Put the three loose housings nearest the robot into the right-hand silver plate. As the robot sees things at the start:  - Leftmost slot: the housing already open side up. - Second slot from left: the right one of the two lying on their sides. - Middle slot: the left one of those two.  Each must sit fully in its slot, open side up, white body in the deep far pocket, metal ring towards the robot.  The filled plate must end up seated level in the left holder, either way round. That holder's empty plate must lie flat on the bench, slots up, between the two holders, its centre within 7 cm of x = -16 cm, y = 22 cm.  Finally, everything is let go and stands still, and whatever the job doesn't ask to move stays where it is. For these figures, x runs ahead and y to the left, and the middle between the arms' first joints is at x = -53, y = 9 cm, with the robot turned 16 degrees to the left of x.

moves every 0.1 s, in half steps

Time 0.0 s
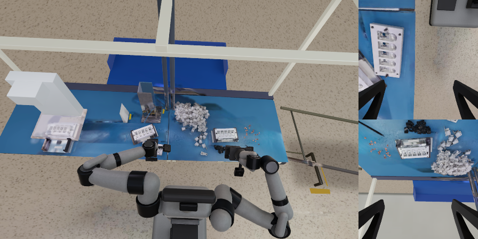C561 R581747345506581559400503506089e614744256 L466798354497600500500500400089e413710302

Re500500500
R504500505500502503500e500502503 L498498503
R506500509499504504500e502502504 L498498503
R510498513500504507500e502504507 L498498503
R516496519501506508500e503504510 L498500503
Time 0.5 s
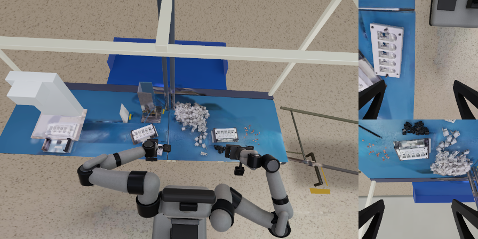C561 R581748346503582557400499508089e614744257 L466798354497600500500500400089e413710302

R518496523503508510500e502506511 L498500503
R515496526502508514500e502506514
R517498530501508516500e504506518
R521498536501510516500e504506521
R520498537500510517500e503508522
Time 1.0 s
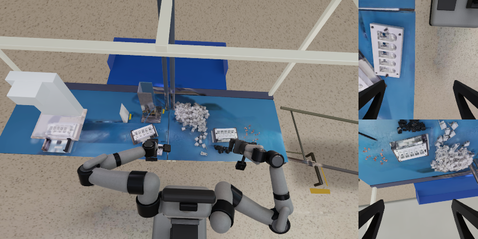C561 R585749353497583556402486514089e615746261 L466798354497600500500500400089e413710302

R520498540500510520500e505508524
R518500543500512520500e504508525
R516504545499512522500e504508528
R512506547499510522500e503508530
R512508551499510522500e503508532
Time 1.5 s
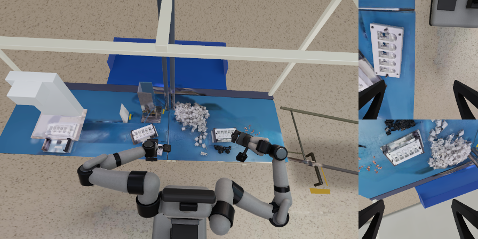C561 R589753364485583553408469524089e616748267 L466798354497600500500500400089e413710302

R506510552497508520500e502506537
R500512553496508522500e501504538
R495514554496506522500e501502538
R488518553496506519500e500502540
R482520554494506518500e499500542
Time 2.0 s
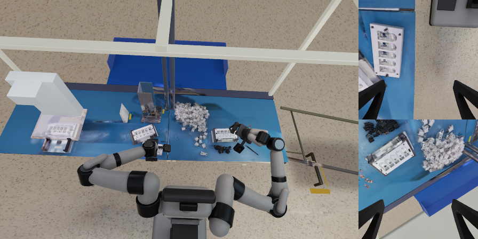C561 R587760376472583548417454531089e617749277 L466798354497600500500500400089e413710302

R473522552492502517500e498498546
R467524550491502516500e495496546
R460524547492500514500e495494546
R452526544492498511500e494490545
R448530539490498507500e494488545
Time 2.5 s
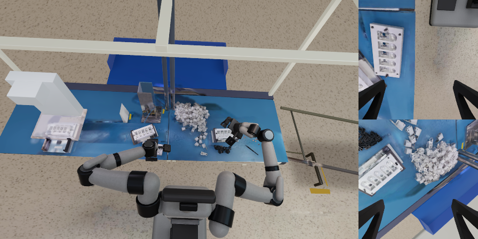C561 R576771386461584538423448537089e615747288 L466798354497600500500500400089e413710302

R442532534491496506500e492486544
R438532529490494503500e490482543
R437536520490494500500e488480543
R436534515491494498500e487478540
R437538508492492494500e487476540
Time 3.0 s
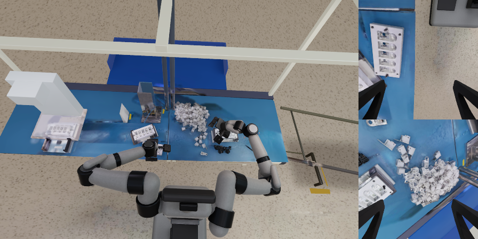C561 R560784389458588525421452538089e613743298 L466798354497600500500500400089e413710302

R439540502492490491500e486474539
R442540497493488490500e484474538
R450540493494490488500e485472534
R458540486495490486500e484470531
R464540481496488485500e484470528
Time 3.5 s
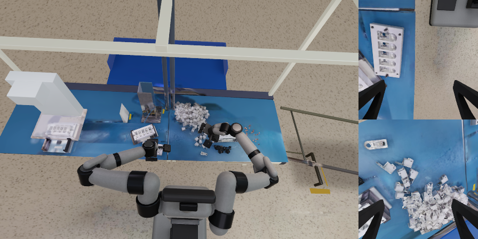C561 R547798384466593512413464534089e609737306 L466798354497600500500500400089e413710302

R473540480496488482500e485470526
R481540478497488480500e484470525
R488538479500488480500e486470522
R496534479502488481500e487470518
R501532478502488481500e487472518
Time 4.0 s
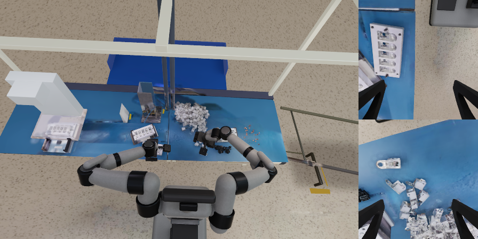C561 R543809376480598504406479526089e606731311 L466798354497600500500500400089e413710302

R507530480502488481500e486472515
R510526483502490484500e488474513
R515522486502490484500e490476510
R517520488504492485500e491480508
R516516492504492488500e492482507
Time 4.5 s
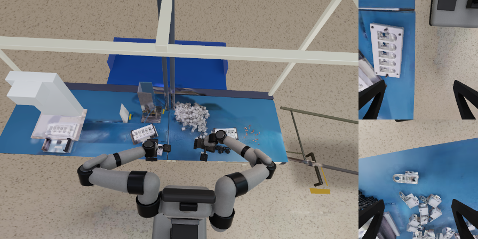C561 R547818368495600502402495517089e603725313 L466798354497600500500500400089e413710302

R513512492503494490500e492484507
R512508497503494490500e494488505
R508504499502496494500e495492504
R506502502e498494503
R504500505e499496502
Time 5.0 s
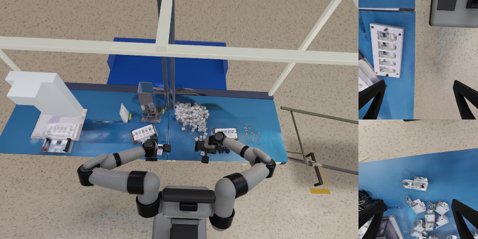C561 R550820367500600502401500514089e602723314 L466798354497600500500500400089e413710302

R501498506
R498498506
R498498506
R499498504
hold
hold
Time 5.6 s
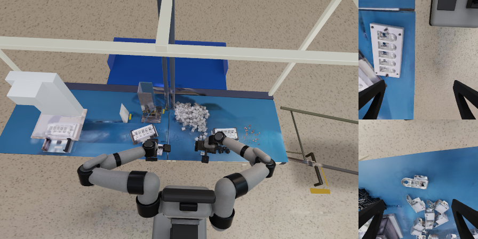C561 R550820367500600503401500514089e602723314 L466798354497600500500500400089e413710302

hold
hold
R500508500501504498469
R503514500501508498469
R505530494500518500482
R507540490498522499500
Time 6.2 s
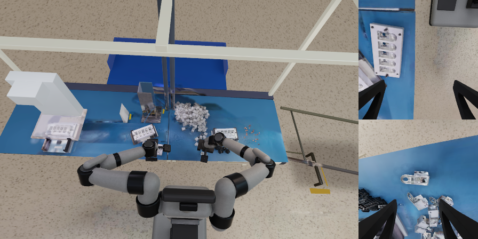C561 R550822369501600506403500522056e602724314 L466798354497600500500500400089e413710302

R503534482496516499500
R502528487497508500500
R502526494
R500528493497504500500
R499524494
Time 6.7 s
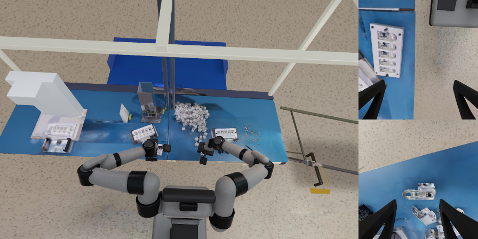C561 R552829367502600504404501528056e602727314 L466798354497600500500500400089e413710302

R496518495499504502500
R499512494
R498512496
R500514497
R498518496
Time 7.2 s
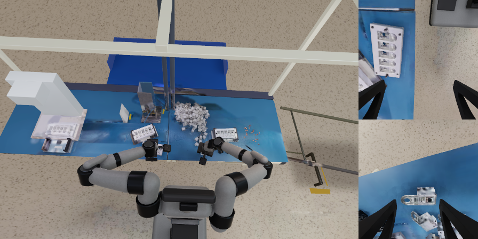C561 R552831367502600504405501530056e602729314 L466798354497600500500500400089e413710302

R499516494
R498510496497500500480
R498506496497500500480
R498504496499500502490
R496504495499500502494
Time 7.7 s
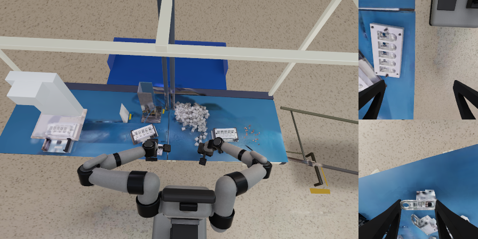C561 R551832367502600504405501530044e601730314 L466798354497600500500500400089e413710302

R498504496497500500494
R498502496498500499494
R498502496500500500504
R500502497
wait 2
R500480497
R500458500
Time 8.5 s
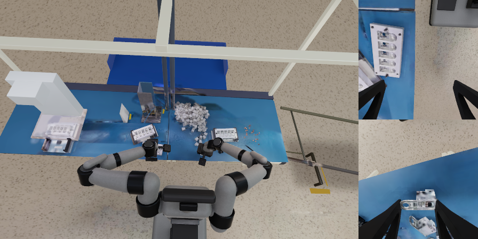C561 R550831366501600503404500529044e602729314 L466798354497600500500500400089e413710302

R510440510499510502500
R523432522500520500500
R530436533500532500500
R529444534497536500500
R532450534496538502500
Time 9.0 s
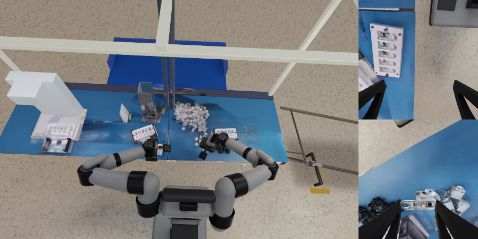C561 R554818370499600500414499550044e605722311 L466798354497600500500500400089e413710302

R532450534498540503500
R534450535499540502500
R530450533497538500500
R531460536496538502500
R533468540498538503500
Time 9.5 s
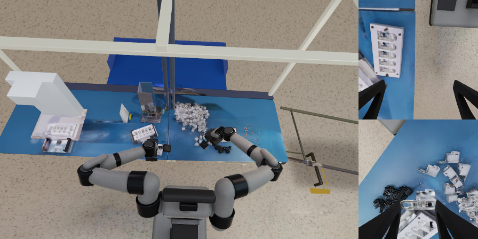C561 R560808378495600497436499576044e606718310 L466798354497600500500500400089e413710302

R542484544496540502500
R542492544496540502500
R539498544498540503500
R534502538494538505500
R536504539494538505500
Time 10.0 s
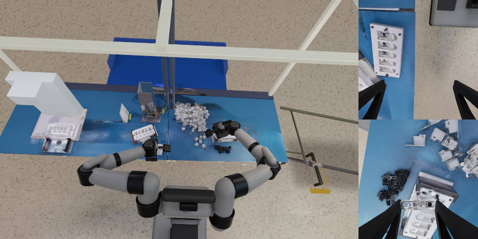C561 R571806389491600497466500594044e605720312 L466798354497600500500500400089e413710302

R536502542495540504500
R531502538495536504500
R525504534496532505500
R518502523498524503500
R510512513498514503500
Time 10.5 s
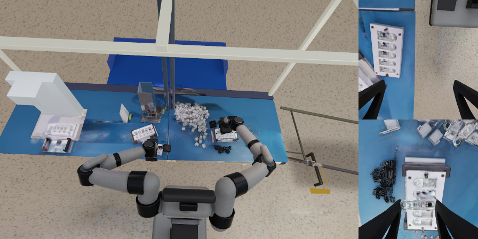C561 R579807398488599497493502600044e602723316 L466798354497600500500500400089e413710302

R506518509498508503500
R504520505499506502500
R502516507499506502500
R501512508
R504510505
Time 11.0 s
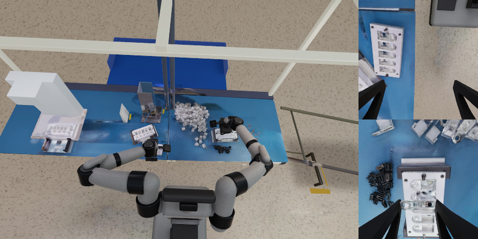C561 R579811399486599496497504600044e601726318 L466798354497600500500500400089e413710302

R503510502
R502510504
R504510505
R501504506
R501500506501500498490
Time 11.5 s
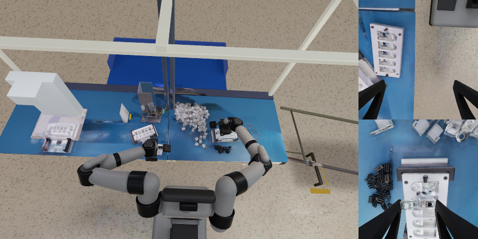C561 R579814398486599495498505600044e600728318 L466798354497600500500500400089e413710302

R501498506501500498504
R502496504
R504496505
R504496505503500500490
R505498504
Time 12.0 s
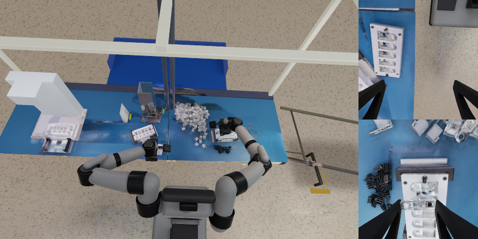C561 R579814399486599495498504600044e600728318 L466798354497600500500500400089e413710302

R502496504501500498504
hold
hold
R500500500500500500490
hold
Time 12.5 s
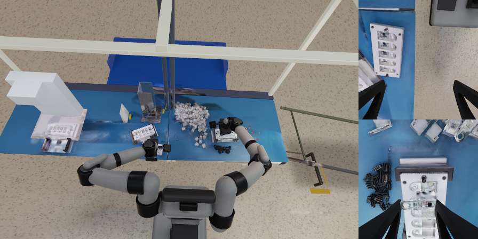C561 R579814399487599496498504600044e600728318 L466798354497600500500500400089e413710302

R499502502500500500504
R498506506
R498506506500500500490
R496508505
R497510500502498501504
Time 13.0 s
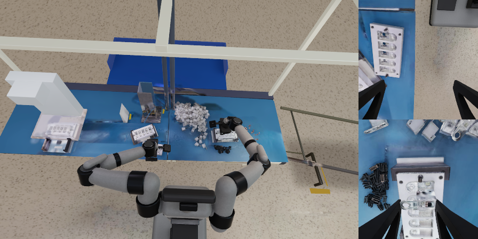C561 R579814400487599496498504600044e599728319 L466798354497600500500500400089e413710302

R498514499
R497514498
R500514497499500502490
R497514500
R497514500500500500504
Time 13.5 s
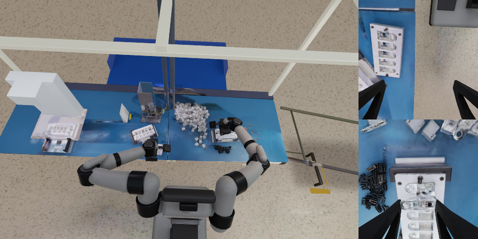C561 R580817400487599496498504600044e599730319 L466798354497600500500500400089e413710302

R497512498
R497512498
R498512499499500502490
R497512498
R497508498499500502504
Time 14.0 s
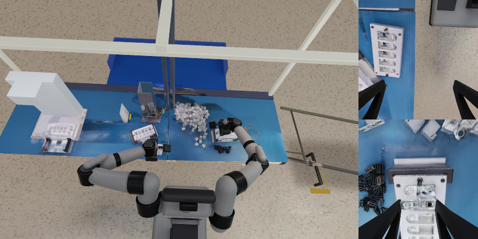C561 R580818400487599496498504600044e598731320 L466798354497600500500500400089e413710302

R497506498
R498508499
R498508499500500500490
R498508499
R499506502500500500504
